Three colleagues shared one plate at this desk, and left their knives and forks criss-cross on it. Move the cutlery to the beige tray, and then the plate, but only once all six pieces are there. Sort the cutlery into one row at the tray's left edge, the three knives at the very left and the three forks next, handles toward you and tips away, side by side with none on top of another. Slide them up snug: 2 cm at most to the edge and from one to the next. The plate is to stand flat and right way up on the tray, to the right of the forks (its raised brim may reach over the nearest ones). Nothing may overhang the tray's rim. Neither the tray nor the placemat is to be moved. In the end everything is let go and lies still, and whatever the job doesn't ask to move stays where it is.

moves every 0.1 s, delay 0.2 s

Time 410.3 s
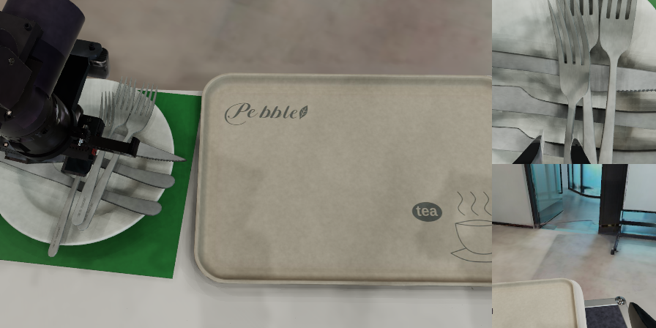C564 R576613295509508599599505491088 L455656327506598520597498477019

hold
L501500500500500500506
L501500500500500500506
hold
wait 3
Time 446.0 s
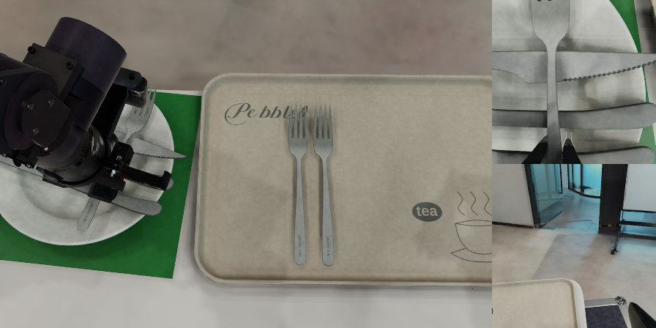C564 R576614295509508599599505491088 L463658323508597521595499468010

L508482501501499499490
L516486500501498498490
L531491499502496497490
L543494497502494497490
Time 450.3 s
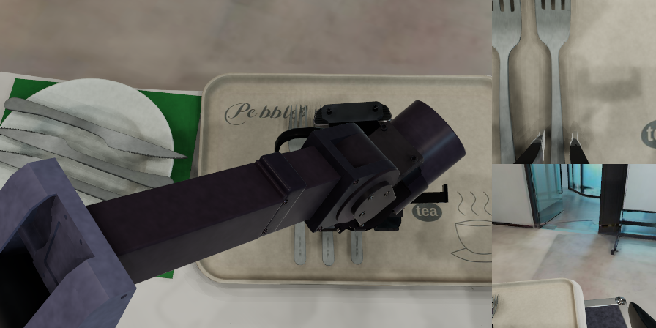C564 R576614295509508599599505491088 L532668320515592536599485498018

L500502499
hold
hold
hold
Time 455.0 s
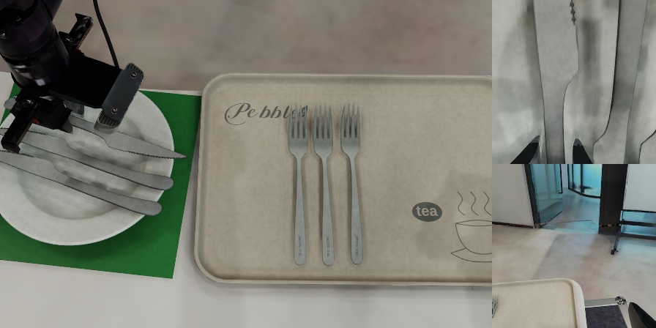C564 R576614295509508599599505491088 L451662342506600496466499406021

L500501500500500500487
L500501500500500500487
L500501500500500500487
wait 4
L500498500
L500496500
L500491500
L500485500
L500481500
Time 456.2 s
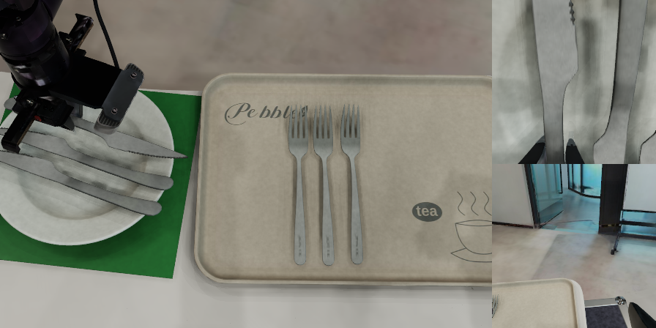C564 R576614295509508599599505491088 L451662342506600496466499406013

L500478500
L503479499501497500490
L506481498501494500490
L513487495501483500490
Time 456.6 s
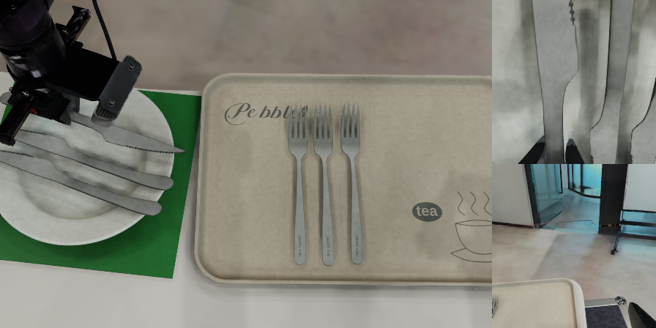C564 R576614295509508599599505491088 L451657342506600496466498406013

L519490492501474499490
L526492488502463499490
L531493487503456499490
L536493487504450499490
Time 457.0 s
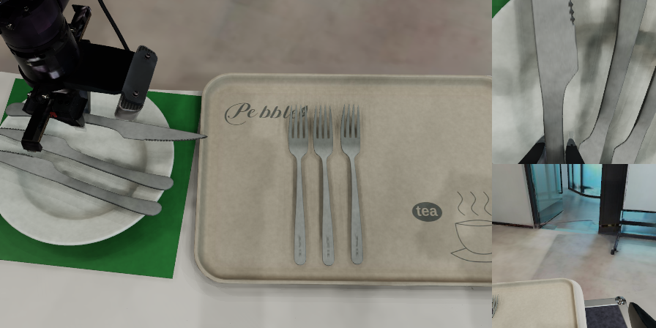C564 R576614295509508599599505491088 L458656338507600497493497400013

L538493487504445500490
L538493486503442500490
L537492484503441500490
L535493485503443501490
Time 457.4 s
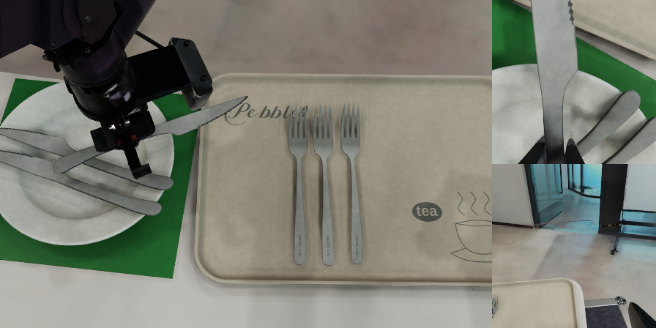C564 R576614295509508599599505491088 L473656331505600504554500416013

L533493486504445501490
L529497488503451501490
L524500488502456502490
L516506493501466502490
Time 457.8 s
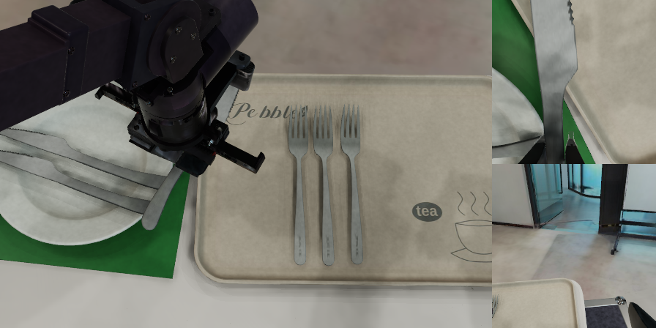C564 R576614295509508599599505491088 L488655324500600508594503466013

L510511496501475502490
L503514500502486502490
L499514503503493502490
L498511505503497501490
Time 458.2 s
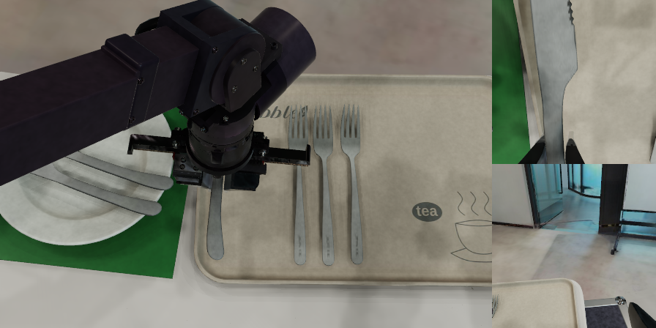C564 R576614295509508599599505491088 L494660321495600506600505497013

L498508505
L498502504
L498498504
L498497504
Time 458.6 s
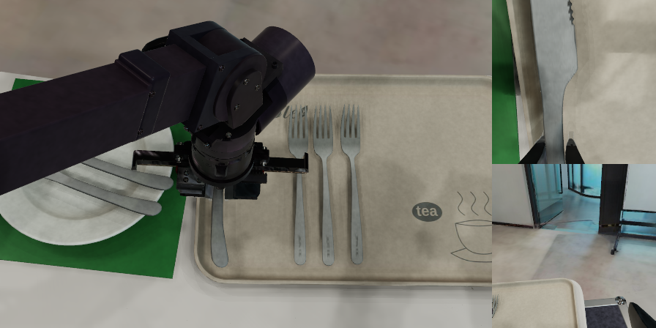C564 R576614295509508599599505491088 L494665321495600507600505499013

L498497504
L498497504
L498497503
L499497502
L500498501
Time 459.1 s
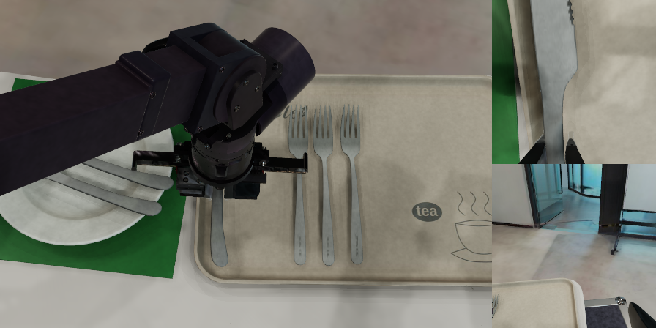C564 R576614295509508599599505491088 L493664321494600508600506499013

L500498501
L500498501
hold
hold
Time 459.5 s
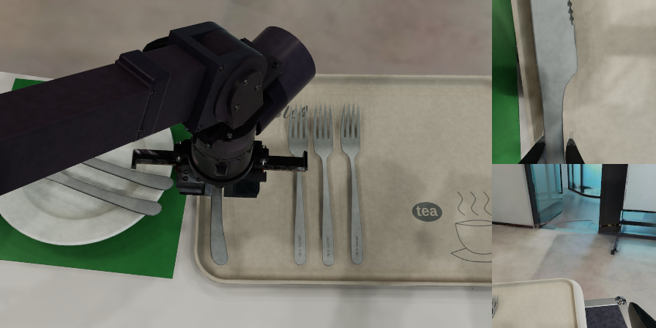C564 R576614295509508599599505491088 L493664322494599508600506500013

hold
L499501500
L498503500
L497507500
L497509501500501500490
L499509501
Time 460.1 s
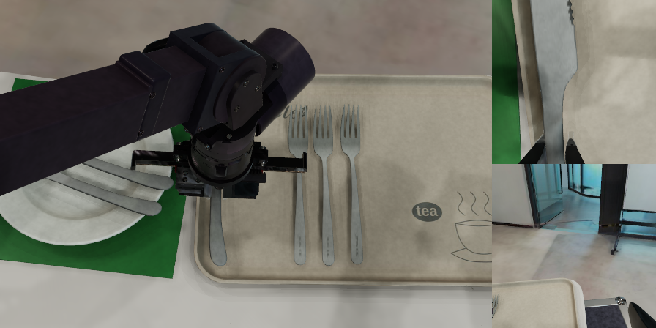C564 R576614295509508599599505491088 L493665321494599508600506500013

L500510501
L499511499
L499510499
L499507499
